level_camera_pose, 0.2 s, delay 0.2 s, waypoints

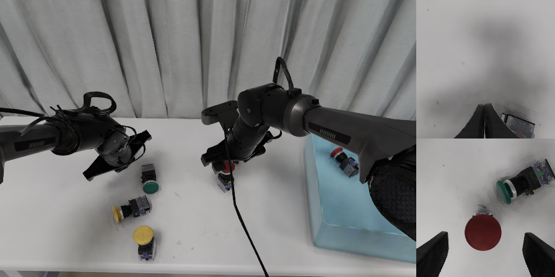R 53 461 447, -16 94 31, 89 0 46, 70. L -200 499 477, -9 87 48, 77 -24 59, 0. Camera 556, 0 66 75, 100 -1 0
R513615362484594531589500546070 L450625369491587548577476559000

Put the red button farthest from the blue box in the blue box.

R511623364483594531588500547070 L450625369490587548577476559000
